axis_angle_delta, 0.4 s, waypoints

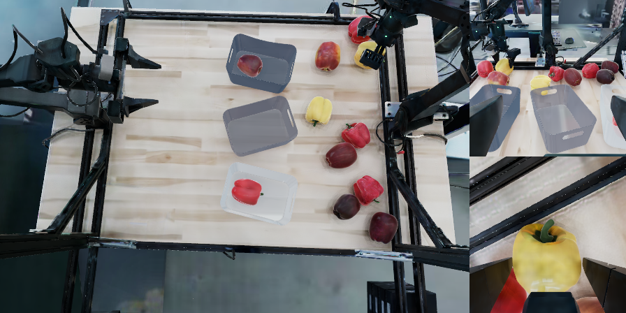R 231 -379 53, -1 0 -100, -89 45 1, 80. L 2 221 281, 1 -99 -17, -100 -1 0, 80. Camera -309 25 959, 21 1 -98, 3 -100 0

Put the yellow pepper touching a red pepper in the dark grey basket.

right position: 0.0 0.0 -1.4; rotation: -0.55 0.37 0.75 0.1
left position: 0.0 0.0 0.0; gripper: 8.0
